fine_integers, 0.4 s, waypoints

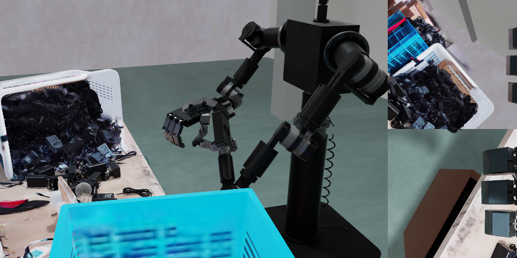R 547 -74 163, -2 -11 -99, -99 12 0, 38, tips -111 -64 132, -105 -107 132, -81 -126 132, -58 -145 125. L 583 183 324, 77 -54 -34, 28 -20 94, 80, tips -112 53 139, -133 143 138, -108 163 138, -83 182 130. Base. Camera 1006 1649 887, -26 -90 -34, -96 27 0
54732,-7352,16266,20304,-22811,1113,3781,-11136,-6384,13177,-10469,-10701,13230,-8107,-12614,13240,-5824,-14496,12498,58339,18333,32413,17519,9070,6451,7964,-11206,5294,13898,-13312,14280,13755,-10822,16295,13760,-8323,18151,12980,0,0,0

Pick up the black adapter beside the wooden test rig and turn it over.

54731,-7350,16252,20313,-22804,1091,3720,-11131,-6366,13191,-10437,-10662,13221,-8057,-12549,13226,-5800,-14462,12492,58331,18319,32396,17523,9070,6451,7917,-11218,5266,13912,-13297,14263,13760,-10803,16272,13766,-8304,18127,12986,1839,787,-33
